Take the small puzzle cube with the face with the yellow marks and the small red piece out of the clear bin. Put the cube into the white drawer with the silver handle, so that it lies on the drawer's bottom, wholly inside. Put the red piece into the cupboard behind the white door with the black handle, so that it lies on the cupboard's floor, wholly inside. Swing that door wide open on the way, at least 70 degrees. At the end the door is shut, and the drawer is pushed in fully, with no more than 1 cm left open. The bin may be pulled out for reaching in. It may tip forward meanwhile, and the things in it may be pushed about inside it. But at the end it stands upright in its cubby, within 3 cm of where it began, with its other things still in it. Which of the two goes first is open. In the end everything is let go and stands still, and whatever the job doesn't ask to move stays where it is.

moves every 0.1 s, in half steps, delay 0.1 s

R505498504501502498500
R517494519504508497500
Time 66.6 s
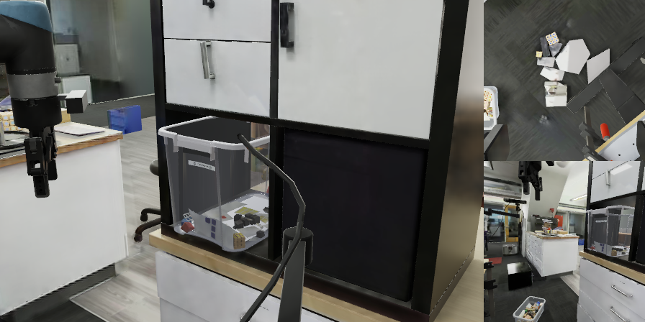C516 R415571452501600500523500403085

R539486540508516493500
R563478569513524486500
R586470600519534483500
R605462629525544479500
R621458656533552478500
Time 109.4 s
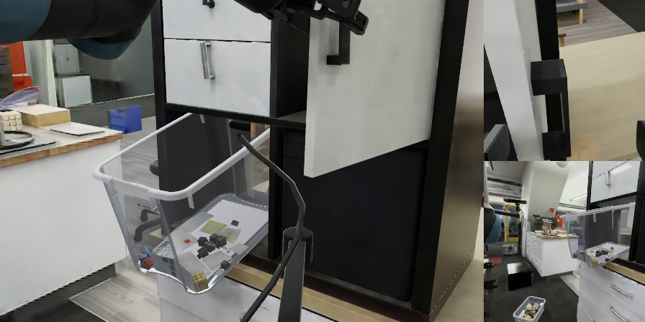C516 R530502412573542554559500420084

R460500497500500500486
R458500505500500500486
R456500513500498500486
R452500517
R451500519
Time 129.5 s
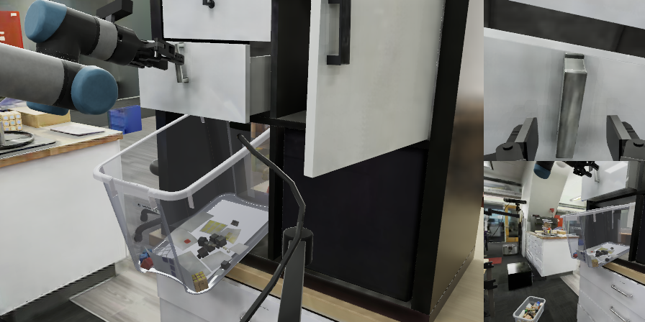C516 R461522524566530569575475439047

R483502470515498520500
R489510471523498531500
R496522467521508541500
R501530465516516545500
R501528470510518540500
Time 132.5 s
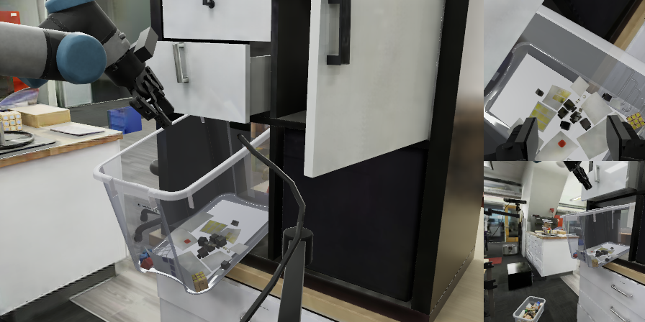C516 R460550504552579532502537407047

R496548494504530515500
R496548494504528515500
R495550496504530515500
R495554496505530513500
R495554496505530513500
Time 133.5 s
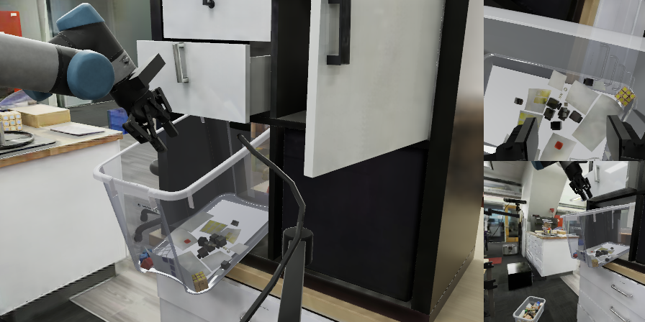C516 R460563503549584522470540413047

R498554504506526507500
R498548504505524504500
R501548507505524504500
R504548511505524504500
R505548513503526504500
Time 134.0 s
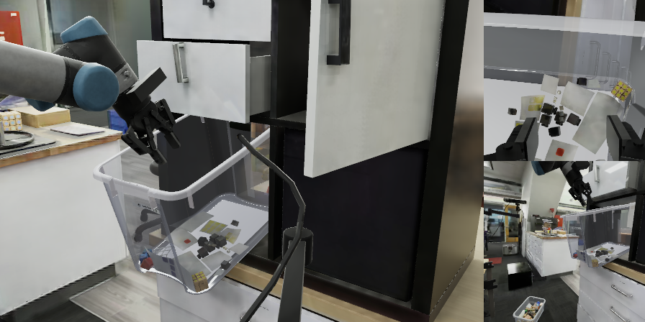C516 R460569503550585517457541419047

R507550514503526504500
R508550517504526502500
R509548518504526502500
R510546520504524500500
R511544523504524500500
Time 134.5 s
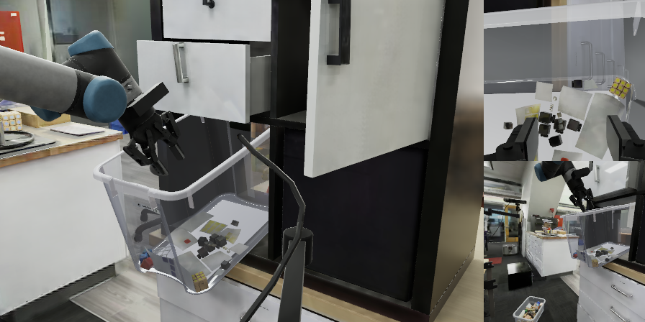C516 R461576505550586512446542427047

R513544524504524500500
R513542524503524499500
R513540524503522499500
R513540524504522497500
R514542522504520497500
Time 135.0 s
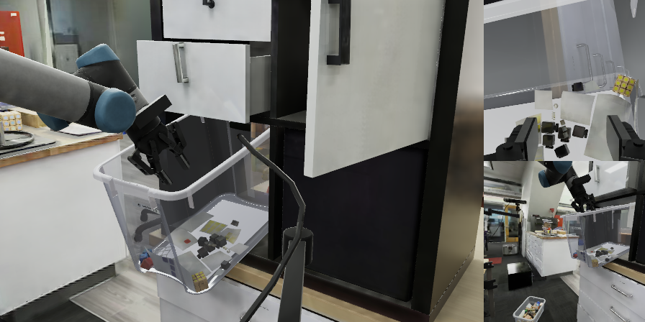C516 R463583508551585507437543435047

R514542522504520495500
R512544521504520495500
R512544521503520495500
R512544521503520495500
R509538518503518495500
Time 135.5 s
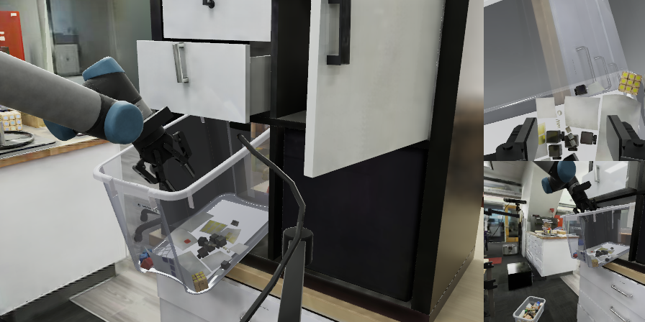C516 R466589511554584503432545443047

R509538518503518495500
R510538516503518495500
R510542516503520495500
R512544517503520495500
R512546517501520494500
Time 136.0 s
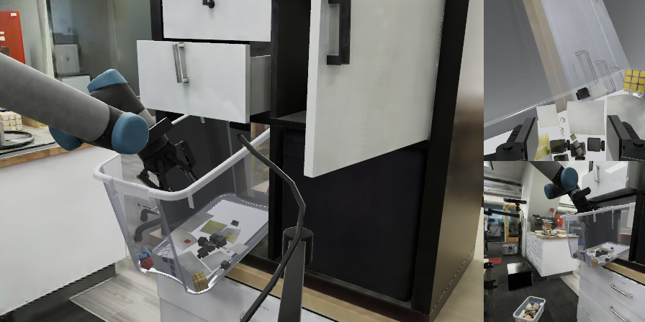C516 R467595513556583499428548451047

R512546517501520494500
R511546514501522494500
R511548510498524495500
R512548508498524495500
R513550506496524494500
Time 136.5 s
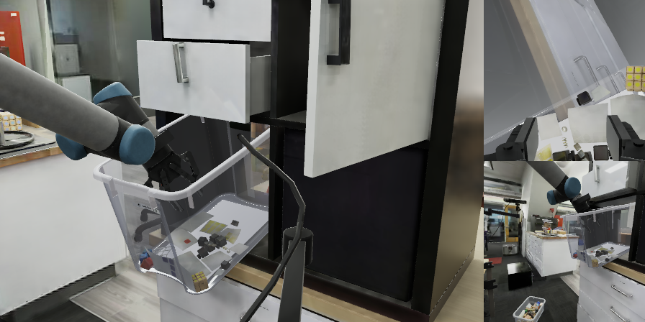C516 R469601515558581492424550459047

R511550505496524494500
R509540504495520496500
R510540498495520497500
R510540493491520500500
R511542490488522501500
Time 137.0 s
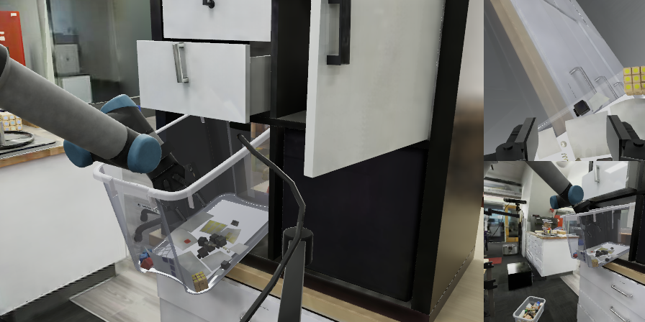C516 R471608515558580484421552468047

R510546487488522503500
R510546487487522505500
R509546485486520507500
R509546485487518509500
R509544485486516511500
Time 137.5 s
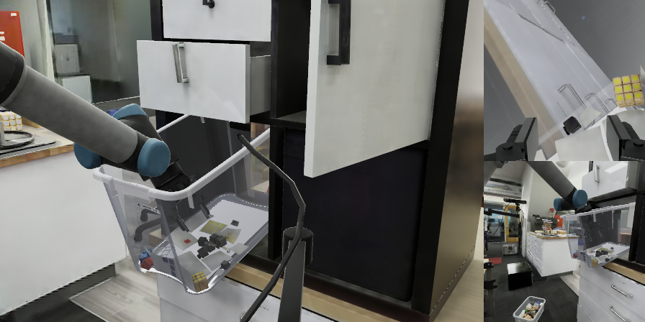C516 R473614513554579473416548474047

R509542485488514512500
R507540486488514512500
R507538486490512513500
R506534487490510511500
R504532491490508511500
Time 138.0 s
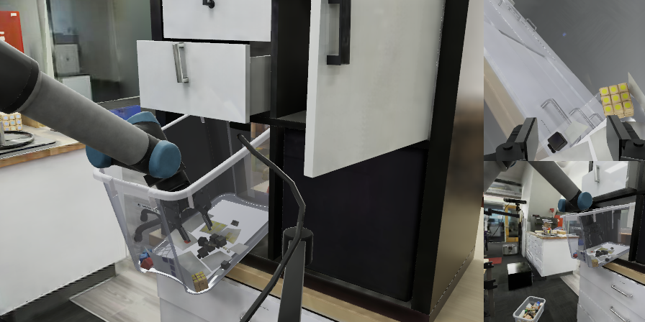C516 R474620511547580464412542477047

R503528495492508512500
R501526498491506514500
R501524498493506514500
R500524500494504513500
R500522500494504513500
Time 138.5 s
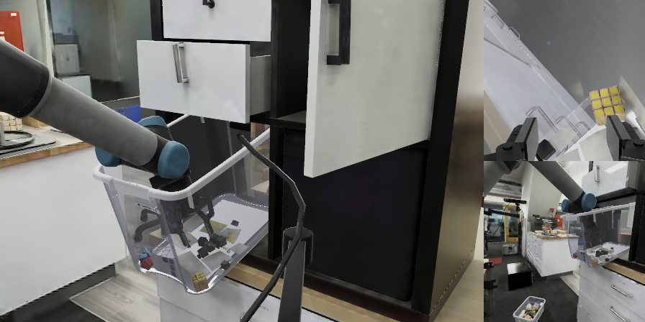C516 R474623511541581459409535479047

R500520500495504511500
R500518500496504509500
R500516500496504509500
R500516500497504507500
R500514500497502507500
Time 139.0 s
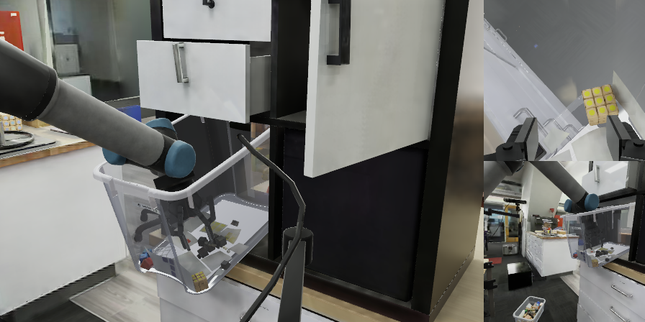C516 R474626511536582456407530480047

R500514500497502507500
R501512498497502507500
R499510497494502508500
R497508496493502510500
R495504496490502511500
